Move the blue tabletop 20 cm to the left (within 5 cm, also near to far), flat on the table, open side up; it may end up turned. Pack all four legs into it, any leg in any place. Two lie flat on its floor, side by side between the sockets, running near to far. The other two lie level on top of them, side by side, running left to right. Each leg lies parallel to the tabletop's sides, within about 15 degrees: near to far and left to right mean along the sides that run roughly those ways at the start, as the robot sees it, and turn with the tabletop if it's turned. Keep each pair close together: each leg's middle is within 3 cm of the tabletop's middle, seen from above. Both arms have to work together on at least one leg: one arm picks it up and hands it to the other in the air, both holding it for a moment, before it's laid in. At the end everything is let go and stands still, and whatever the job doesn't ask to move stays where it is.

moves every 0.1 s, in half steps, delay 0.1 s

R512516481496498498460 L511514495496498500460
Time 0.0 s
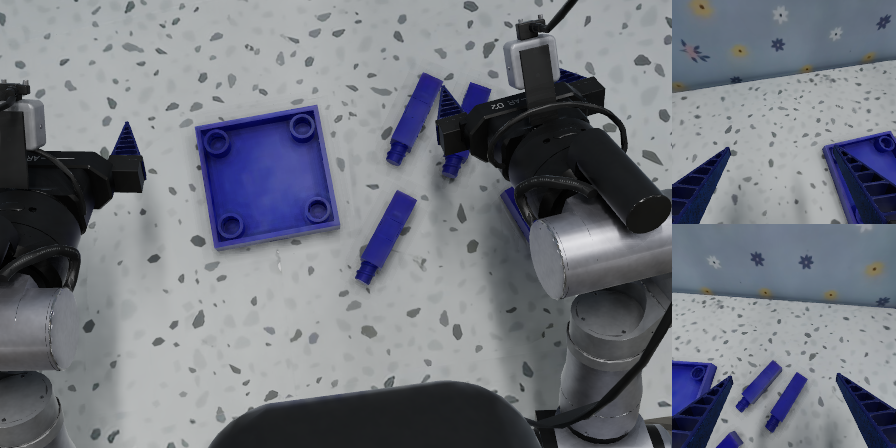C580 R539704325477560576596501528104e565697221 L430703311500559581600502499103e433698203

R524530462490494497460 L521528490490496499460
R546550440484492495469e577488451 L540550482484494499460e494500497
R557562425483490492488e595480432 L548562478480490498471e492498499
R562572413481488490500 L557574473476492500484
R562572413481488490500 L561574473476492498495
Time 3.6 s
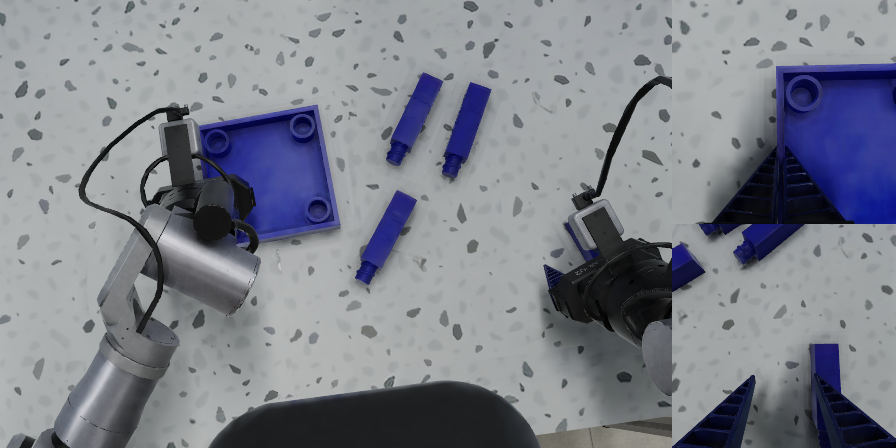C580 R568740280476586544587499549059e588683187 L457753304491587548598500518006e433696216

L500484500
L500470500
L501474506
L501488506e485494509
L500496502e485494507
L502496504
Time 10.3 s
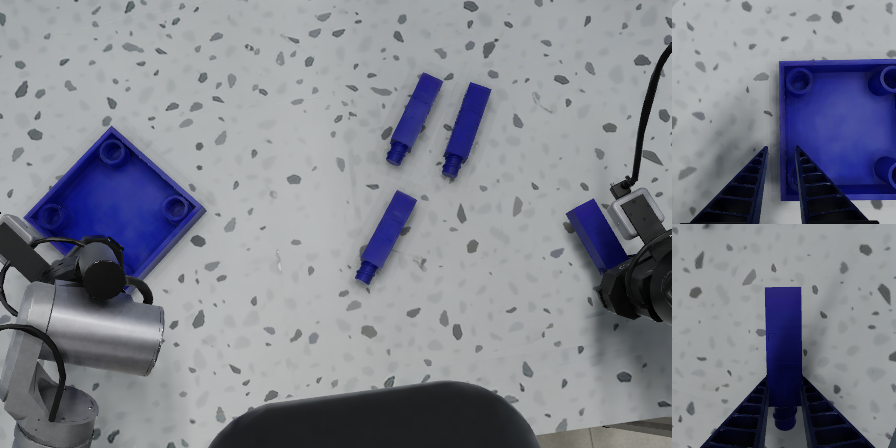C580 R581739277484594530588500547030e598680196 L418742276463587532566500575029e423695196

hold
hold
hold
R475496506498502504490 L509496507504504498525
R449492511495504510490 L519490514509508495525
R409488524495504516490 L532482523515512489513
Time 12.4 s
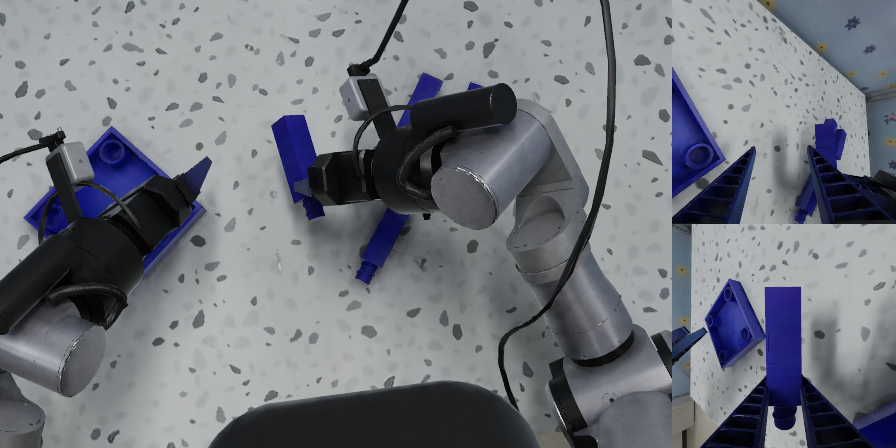C580 R482727301433573517574563522030e566692242 L459719304538559571570431520053e416692193

R406496519494504518490e469488533 L509492511503502494500e507504507
R430496514495504512490e491484533 L504494504e508504503
R471504507 L500496502
R488500499 L500496502
L500496502
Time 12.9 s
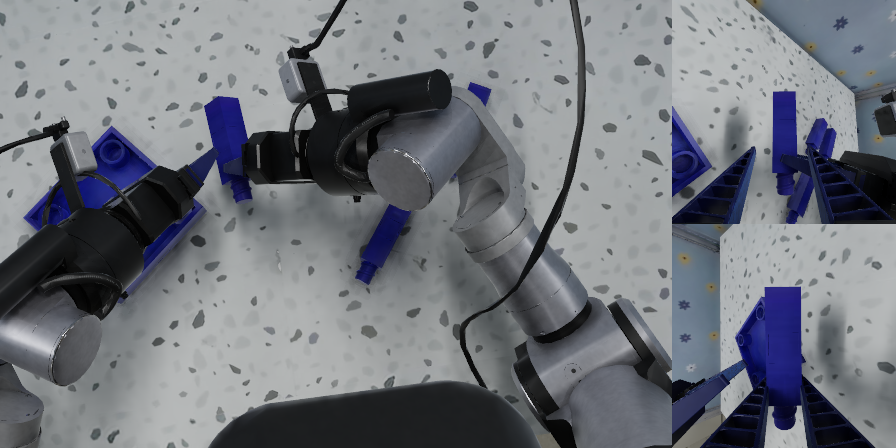C580 R468726305428567516569570518030e559690247 L460719305540558571569430519053e416693194

L500496502
L500496502
L500496502
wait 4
L512518521
L526534541
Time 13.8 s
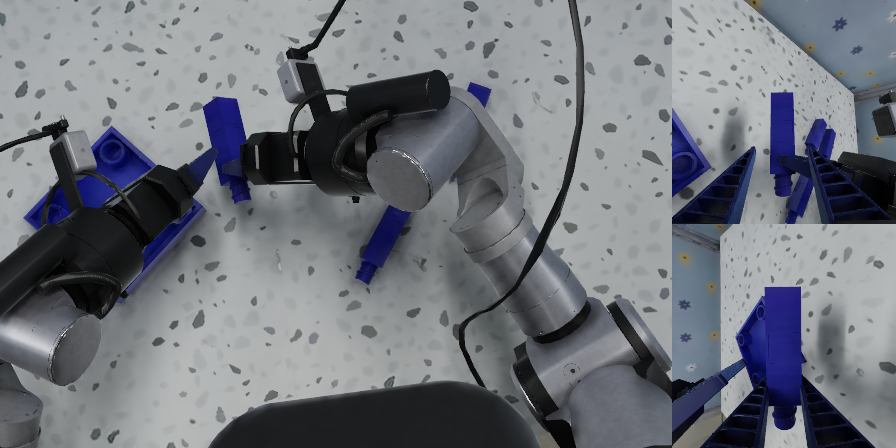C580 R467726304427567516569570518030e559690247 L461719307540558571569430519053e417693196

Re521490514 L530538543
Re527488517 L525534538
R506504503 L512520521500502500461
L505506507500502500461
L500500502500500500476
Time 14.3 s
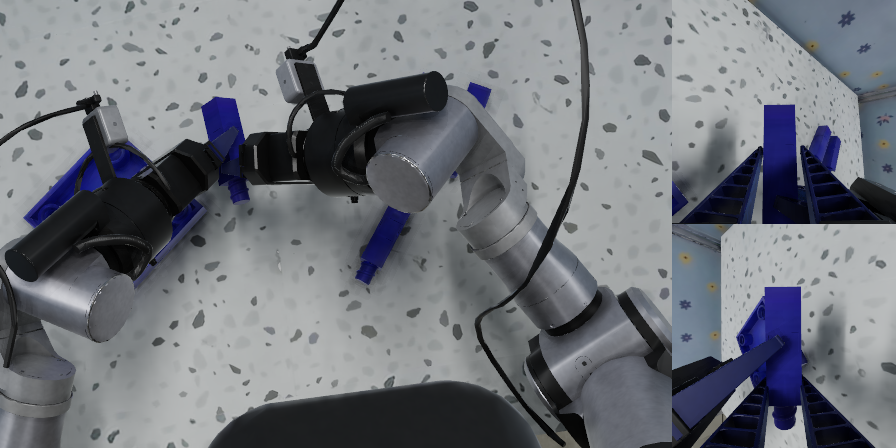C580 R467726304427567516569571518030e562689249 L465726314541558571568429518034e421695202

L502500500500500500486
L502500500500500500486
L502500500500500500486
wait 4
R502500500500500500525
R500500500500500500525
R500500500500500500518
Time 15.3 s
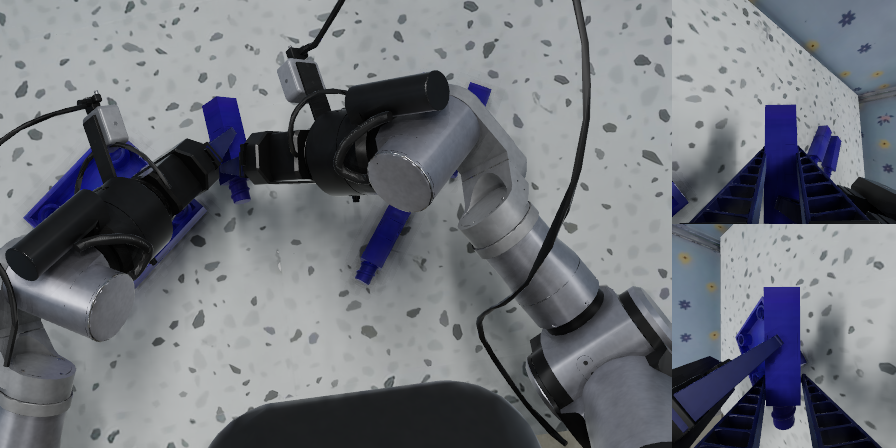C580 R468727305428567516569570518050e562688249 L465725314540558571569430518029e420695203

R496498498
R496496498
R496496498
R494496499
R514478495
R535462491
R572474499507512491505 L480506496497492510490
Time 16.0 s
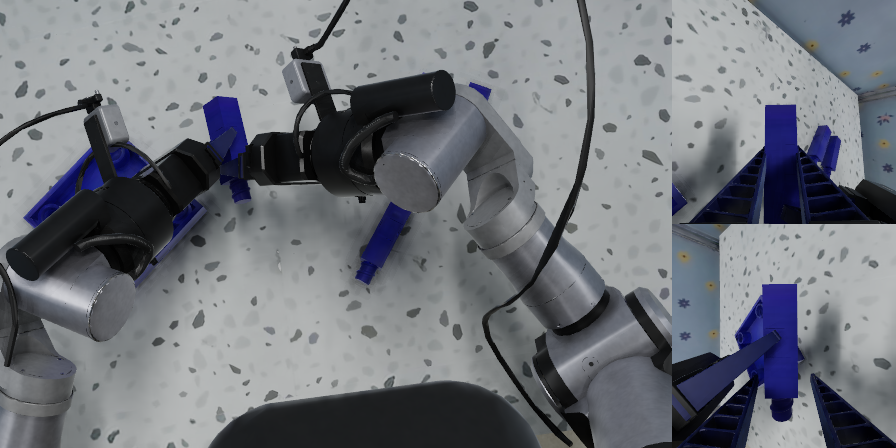C580 R471723304428567516569570518054e565688248 L466725314541558571569429518029e421695202

R598494505510524477505 L463510491494486518490
R604514508511530469500 L449512483491478527490
R601526511513534465500 L434518480489470535490
R602534507509534463500 L434518476485470537490
R602534507507532463500 L430520475481470536490e508500527
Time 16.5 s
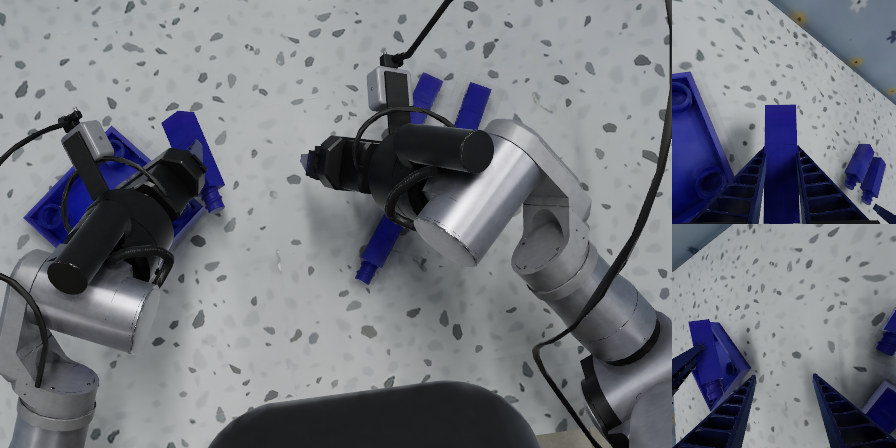C580 R500728308459582541590544500058e575689242 L450731309506572569578454542029e426696203

R604534510506532462500 L432516480479470534490e498496544
R604538510504532460500 L428518479477470536490
R604538510500532460500 L430520479475470534490
R602536509498532462500 L432522480475470532490
R577526509499524472500 L445516485480476524490e499488550
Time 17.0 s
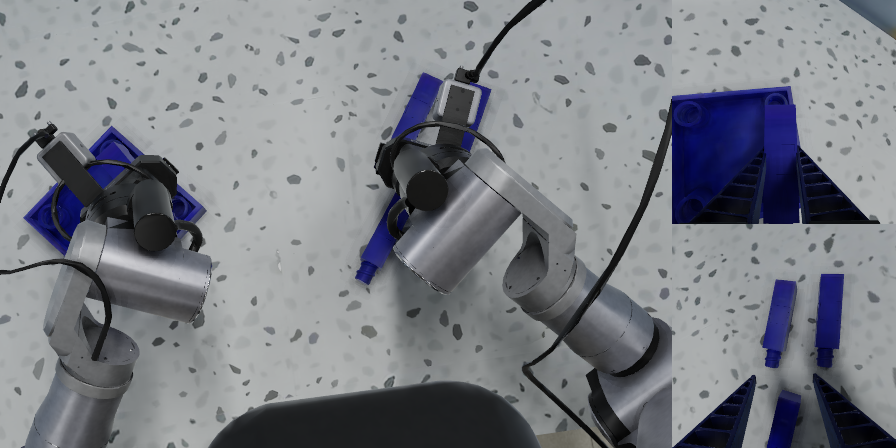C580 R530738312506587549596509472058e576689242 L431737302464581547571491570029e429696213

R552522505496516480500 L461512490484484517490e494488542
R524512502497508490500 L476504498493492509490
L492500501
R494500499
R494500499 L496498502
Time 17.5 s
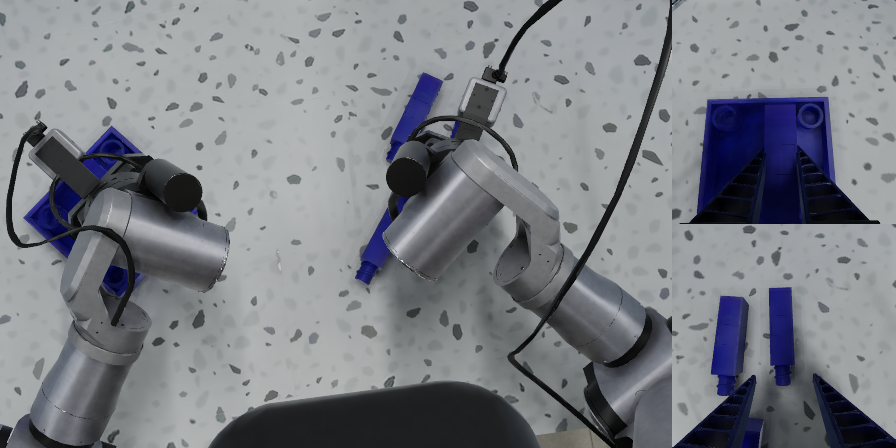C580 R537740312518587547594499465058e575689243 L427738301456581538566500575029e429694219

R494500499 L496498502
R496500500 L496498502
L498498502
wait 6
R503518510 L500522502
R508534519 L500544504
R514546521 L502552498
R514550523 L502548498
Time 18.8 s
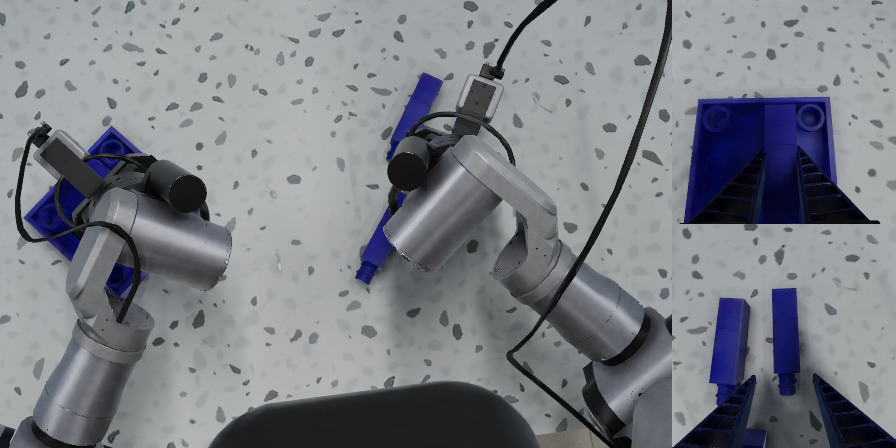C580 R537746316517587547594501465058e574689244 L426745302455581539566500576029e429695218

R512542519 L502532498e490496503
R510532517 L500518498e484494504
R507516509500498498460 L498506502500502500514
R504504500500498498460 L502502500500502500505
R502500500500500500471
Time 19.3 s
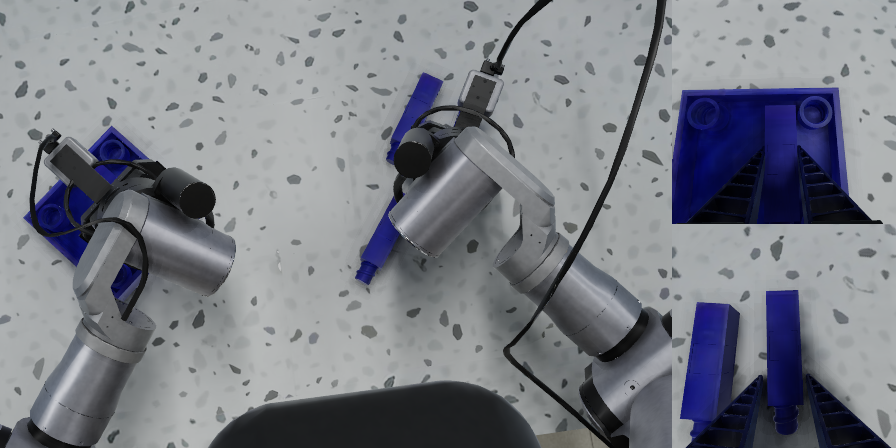C580 R539753319517587547594500466037e574689244 L427749302456581538566500575034e428694218

R502500500500500500486
R504500500500500500486
R504500500500500498486
hold
R500470500 L511480489
R496440500 L524458478
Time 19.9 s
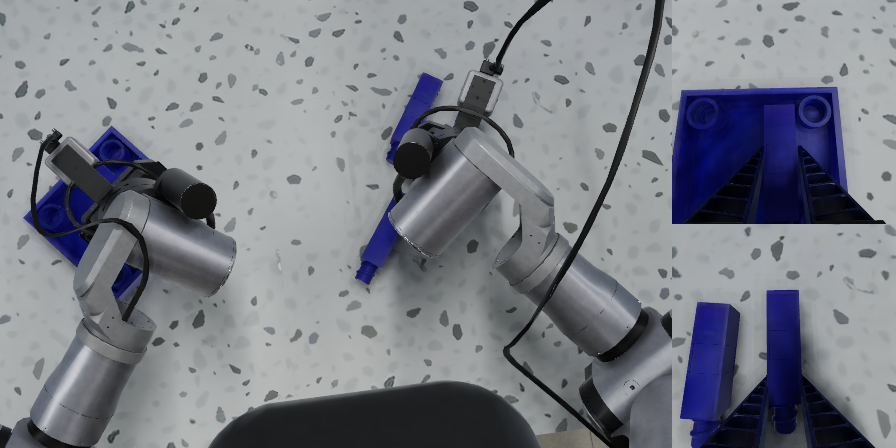C580 R539751318518587546594499465030e573688245 L427748301455581538566501575034e428694218

R486428505 L532450479
R480432502 L530452479
R484460503 L519472488
R494486503 L508492499
hold
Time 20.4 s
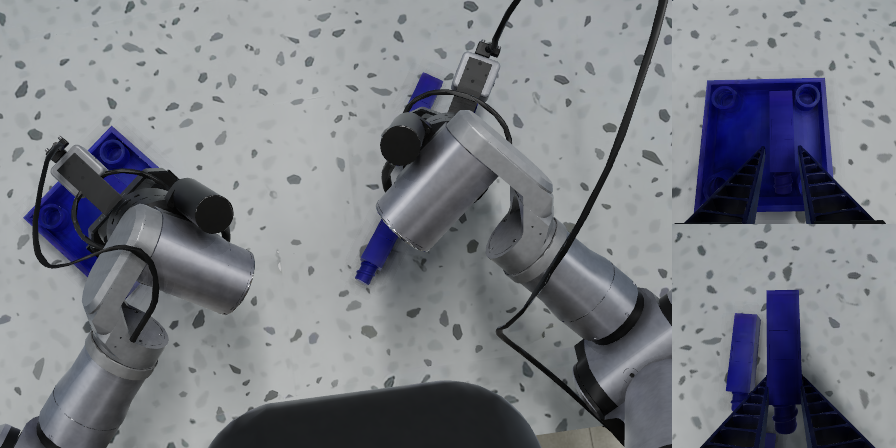C580 R535739319518587547594499466030e572687248 L432739297455581538566501575034e429695217

hold
R472492493503492510490 L512490503507506493519
R445486489506486519490 L523482508513514487519
R411480482509476529490 L535470511520524478511
R386474475509470537490 L545462514525530470500
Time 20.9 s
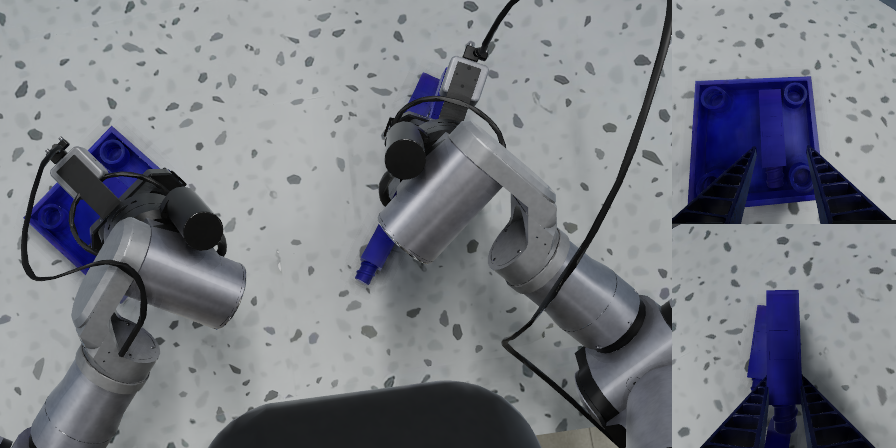C580 R526737318505586551596510473030e573688246 L436736298465581547571491569052e427695214

R376472470506468541490 L545456514527530466500
R374474472504468541490 L547458514527530466500
R376478472502468540490 L545456514523530464500
R374478472500468542490 L545456512519530464500
R380484475496470542490 L539454516519528464500
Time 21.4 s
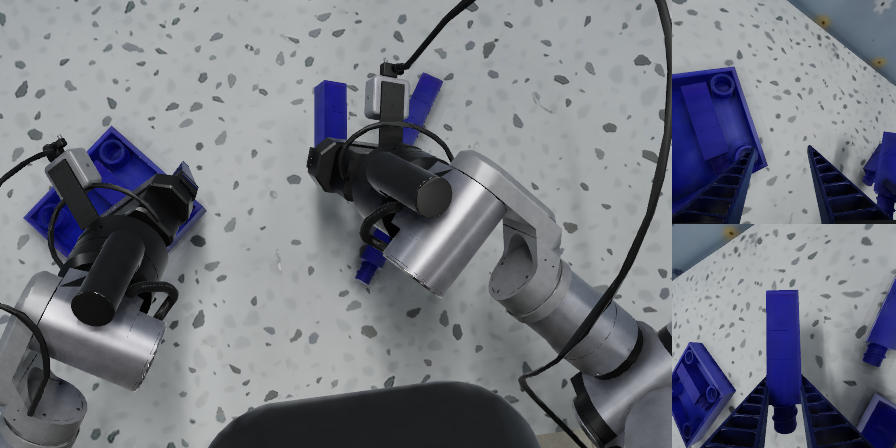C580 R489729309453575547586550506030e572691241 L451724302512570570578450537053e414692199

R382486475494472540490 L539460514517528463500
R409490484495478530490 L525470510511520473500
R431494486496482522490 L515480507506514480500
R466500495497492510490 L509488507503508488500
R490502499 L497498506
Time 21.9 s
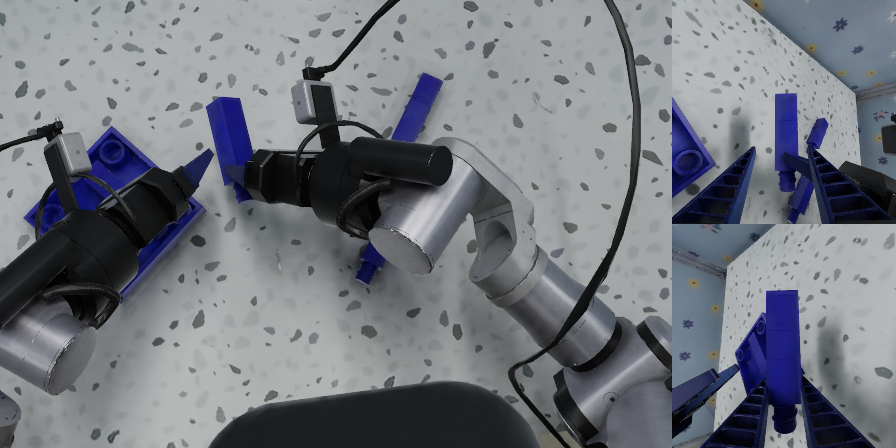C580 R467726304428561533569570518030e568691242 L459717304540558571569430518053e406687196

hold
hold
hold
L512514521
L524532542
L528536543
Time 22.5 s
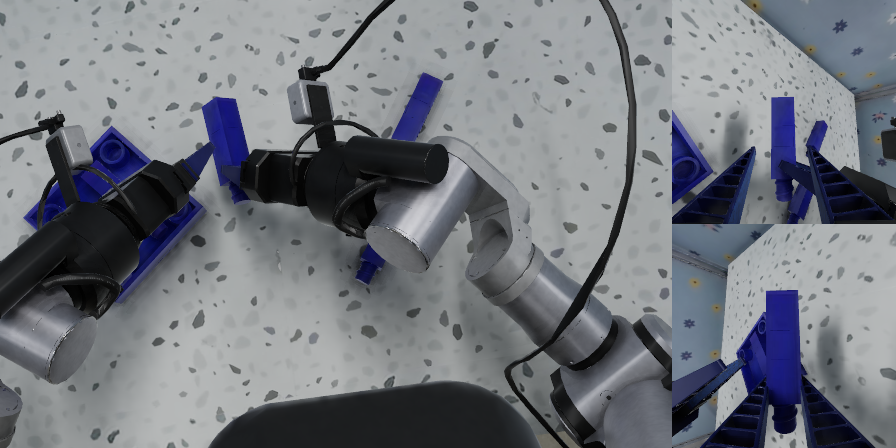C580 R467726305428562533569570518030e568691242 L460719308540558571569430518053e407687198

L523532538
Re509494507 L512516521500500500461
Re509494507 L506504505500500500461
R504500502 L502500500500500500475
L502500500500500500486
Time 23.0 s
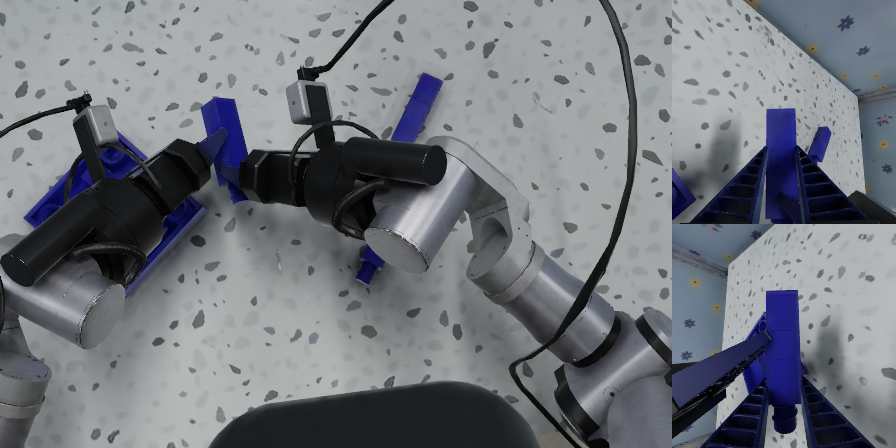C580 R467726304428562533569570518030e568690243 L463724314540558571569430518029e411690204

L502500500500500500486
L502500500500500500486
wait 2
R502500500500500500525
R502502500500500500525
R500500500500500500518
hold
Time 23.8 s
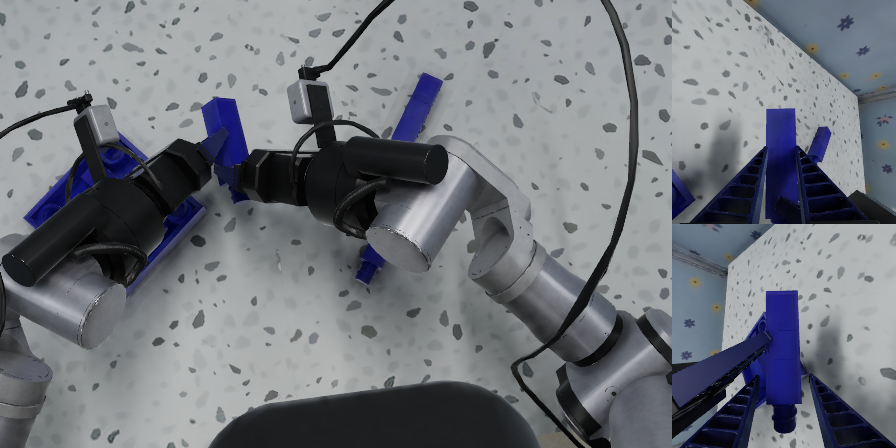C580 R467726304428562533569570518052e569690243 L464724314540558571569430518029e411690204

hold
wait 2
R519486492
R538470485
R568482498499508486500 L483504492497492508490
R589498510497518472500 L463510485494486518490
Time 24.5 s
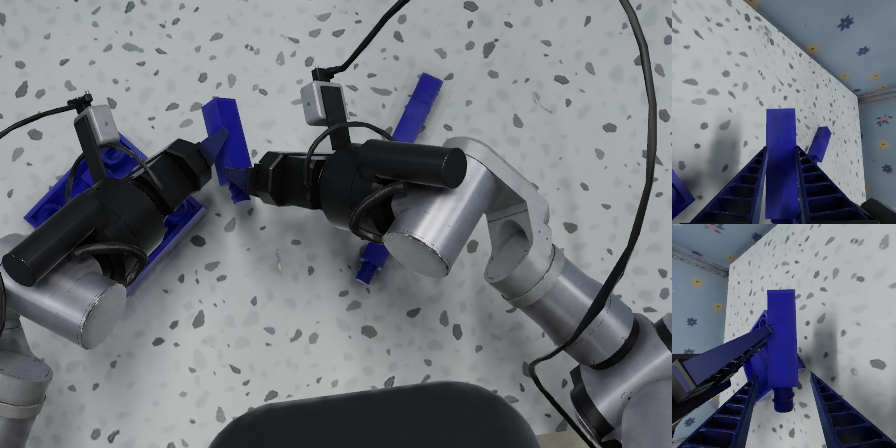C580 R475723303432565534572567516054e572689244 L462724313537559572570432521029e412690203

R590514524493522463500 L444516475489478527490
R583526534490524459500 L427520469487472535490
R581530538486526459500 L425518463483470537490
R579532535484528460500e462484543 L425520461481470536490
R575532535481528462500e460480544 L427518465479470534490
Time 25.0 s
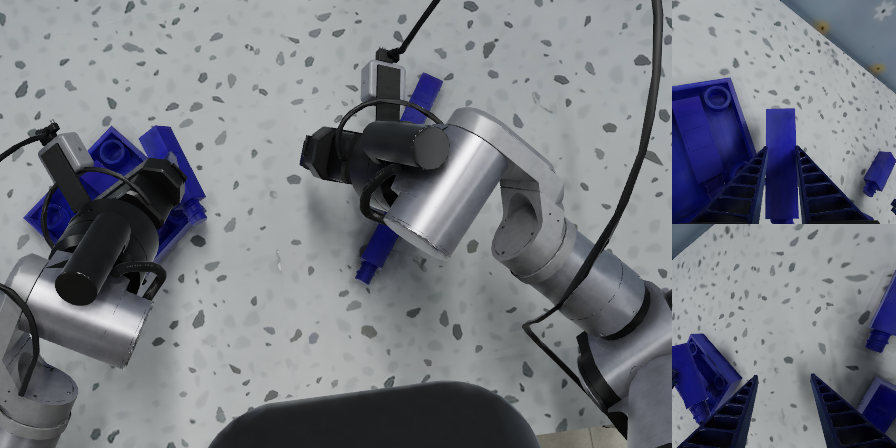C580 R499730311470588537593536490054e571684252 L442730305497575566579461548029e417693203

R575532533477530466500 L425522465477470534490e531510531
R575530533475530468500 L427522467475472532490e531508537
R571530531473530469500 L427524465473470530490
R554522523478524478500 L440518476478476522490
R539516516483518484500e485462537 L459516482483484514490
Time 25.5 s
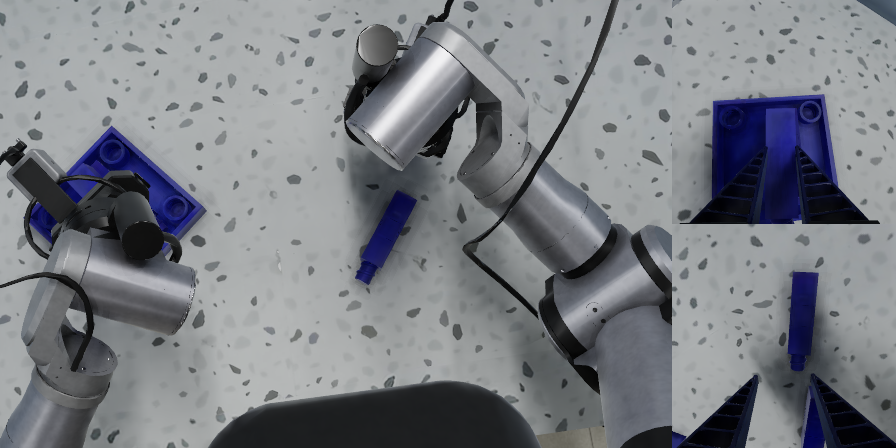C580 R518738319504598520592504461054e562678263 L424735296460581543569495573029e422694211

R519510508491510493500e498474524 L477508490491492509490
R511502507 L494502497
hold
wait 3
R502520504 L500522500
R503540506 L502542500
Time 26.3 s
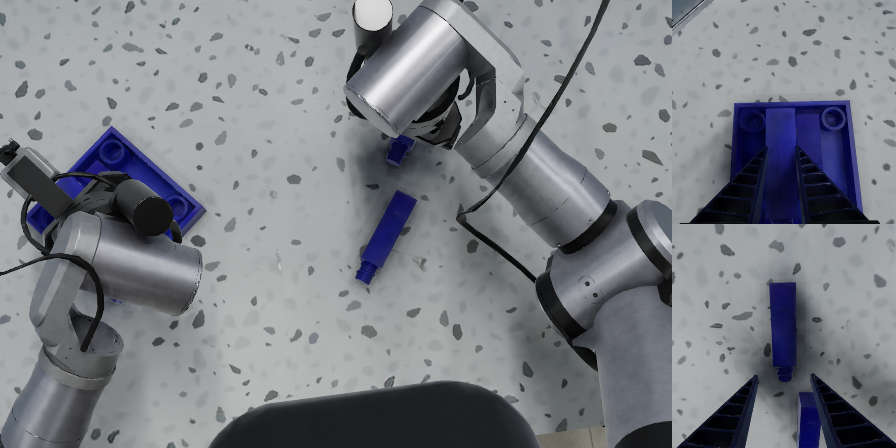C580 R520740321508598516590500457054e560674267 L421737295456581538566501575029e423694214

R506554505 L504544498
R506560503 L504536502
R506550501 L502522502
R504540500 L500514498
R500522500500500500461 L500508500500500498514
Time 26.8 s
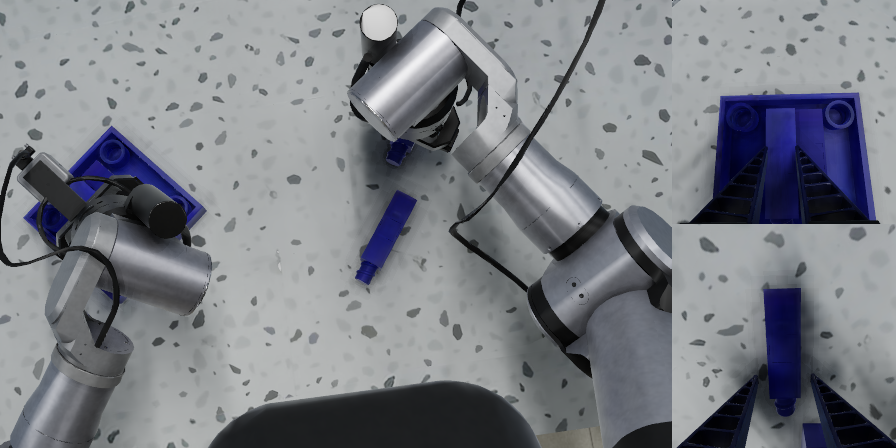C580 R522751323508598516590500457054e559675266 L421744296455581538566501575029e425695213

R500508496500500500461 L500504498500500498505
R498504496500500500475e504494504
R498504496498500500486e504494504
R500504498498498500486
R500504498500500500486
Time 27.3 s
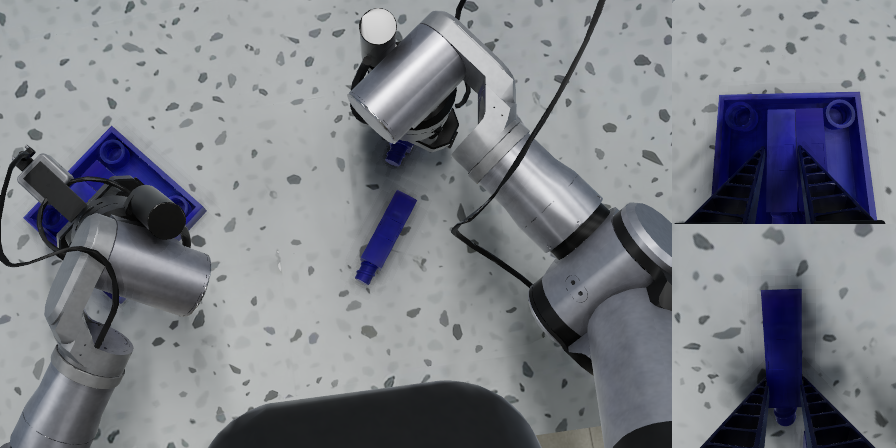C580 R522753323508598516590500457030e559675266 L421745296456581538566501575034e425695212

R498504496
R496474496 L511480491
R494444495 L524458480
R484430501 L530448477
R474432498 L530450477
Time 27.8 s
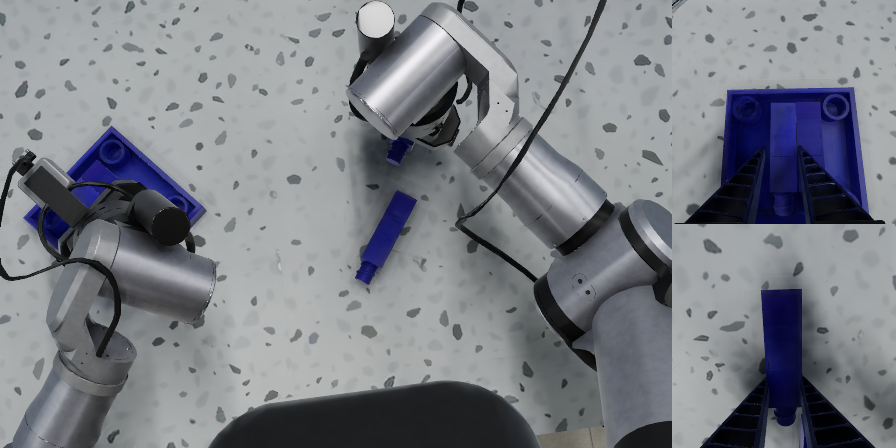C580 R520744322508598516590499457030e560674267 L425738292456581538566501575034e425695212

R482462498 L517472490
R492488501 L508490501
hold
hold
R477494492503490508490 L515490509505508492519
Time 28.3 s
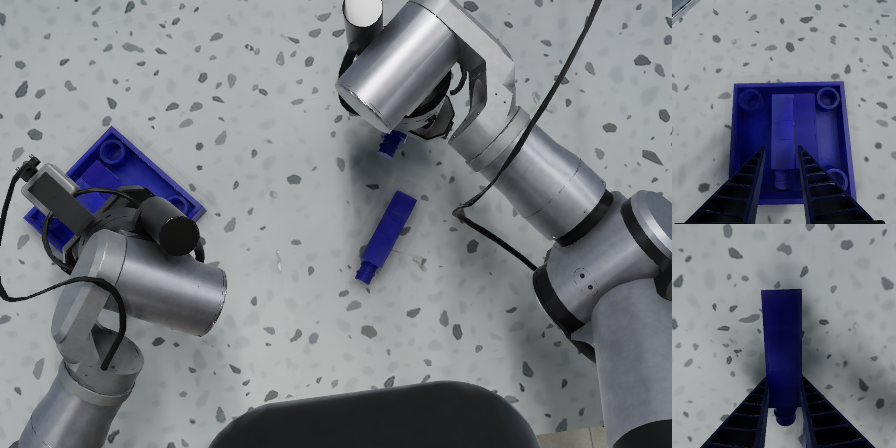C580 R518739322508598516590500457030e560673268 L427735291456581538566500575034e425695211

R455486486506482519490 L529484517510516483519
R432478478509472529490 L540476524515524469511
R416472474513466537490 L552468529518530461500
R406472469510464541490 L551462531516532459500
R408474469508464541490e522516478 L551464531514534459500
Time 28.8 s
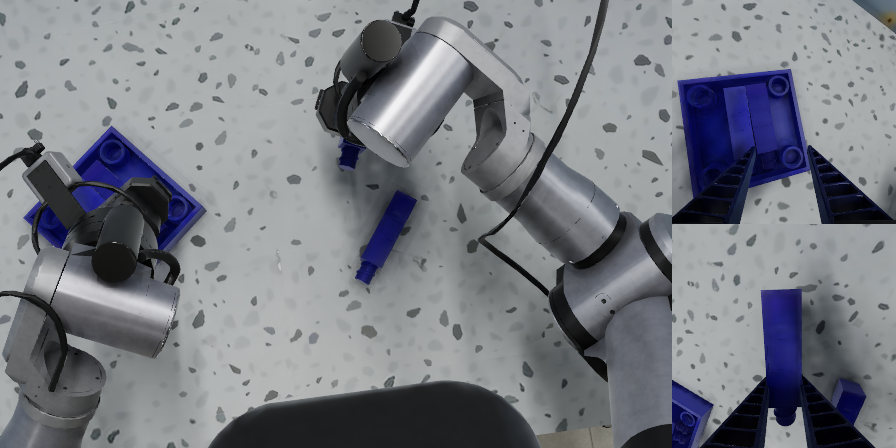C580 R499733316475594522594529483030e564677263 L441729297493584554578471555053e421694207

R408476469504464543490e512514483 L547464532512534459500
R411478468502464540490 L545468530508534459500
R410482470498466540490 L543468532506534460500
R410484470494466540490 L543468534506534460500
R432490478493474531490 L531476529503526468500
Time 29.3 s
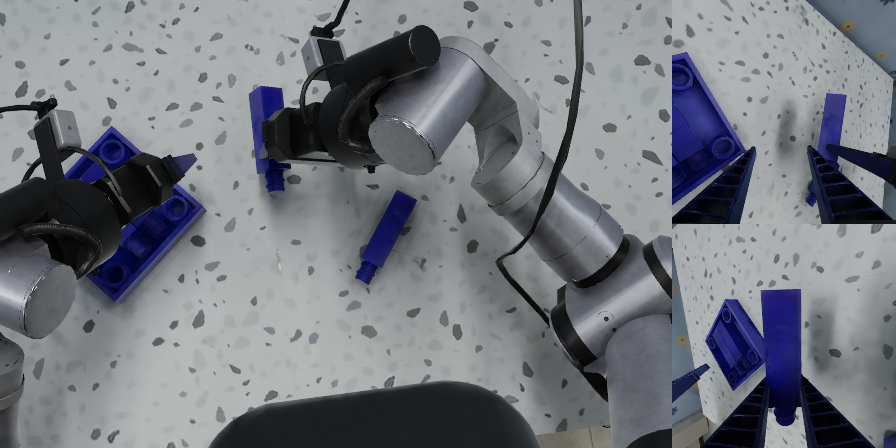C580 R474727307436577506577563514030e564680260 L456719305545572554574437523053e415691208

R449492485494482524490 L520484522500518478500
R474496496497492512490 L511492511499508488500
R492500501 L497498506
hold
hold
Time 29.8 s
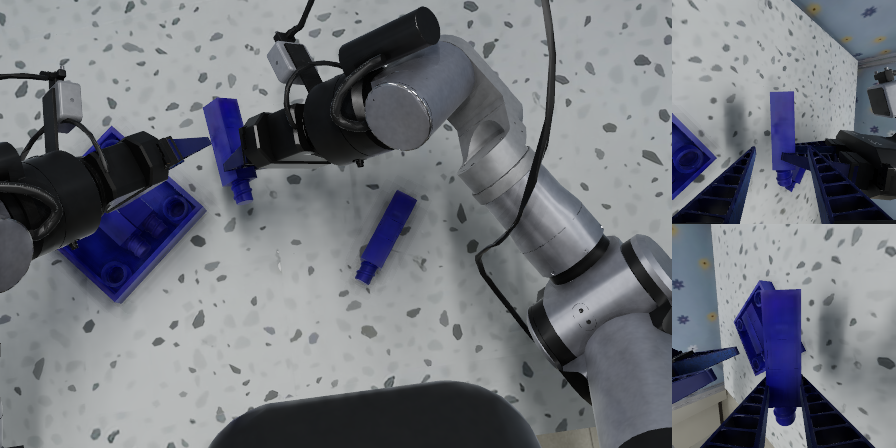C580 R468726305428570499569571518030e560681260 L459717307555567550568429518053e414690213

hold
L519520514
L536538527
L544542528
L534538527
L519522516498500500462
Re505494507 L506506503498500502462
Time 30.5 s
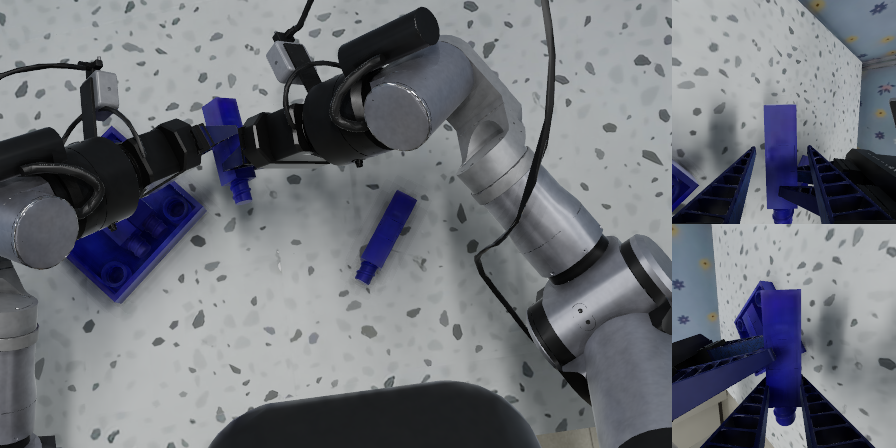C580 R467726305428570499568571518030e560680260 L466726313556567550568429519039e419692217

Re505494507 L500500500500500502476
L502500500500500500486
L502500500500500500486
L502500498500502500486
hold
hold
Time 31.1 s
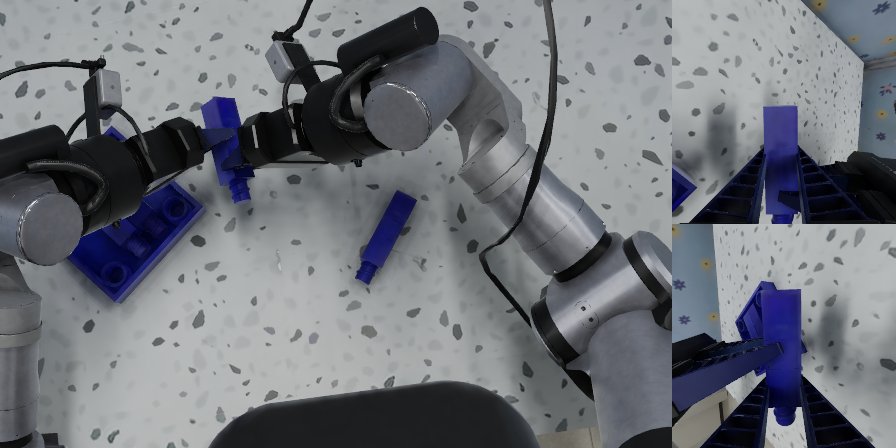C580 R467726305428569499568571518030e561680261 L466726314555567550568430519029e419692217

R502500500500500500525
R502500500500500500525
R502500500500500500518
hold
hold
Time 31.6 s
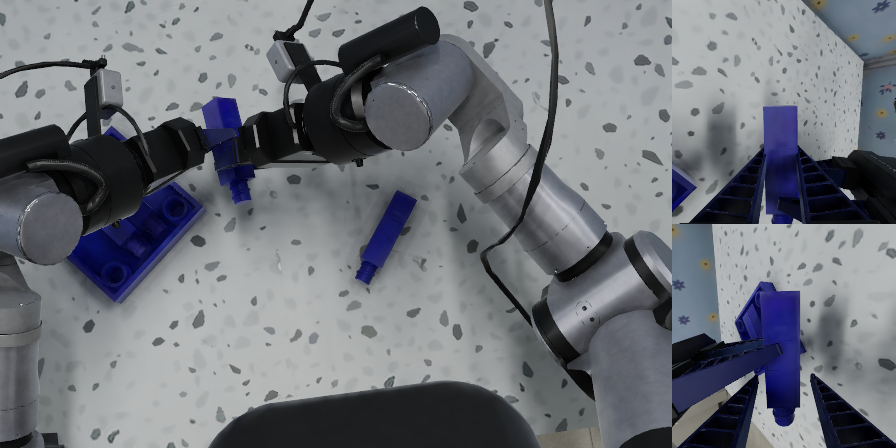C580 R467726305428570499568571518054e562680261 L466726314555567549569430519029e419691218

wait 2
R518482500
R536466499
R561478490501512484505 L489502493499510508490
R577496473501524470505 L477504486497518516490
R570516458499526464500 L462506480496530526490
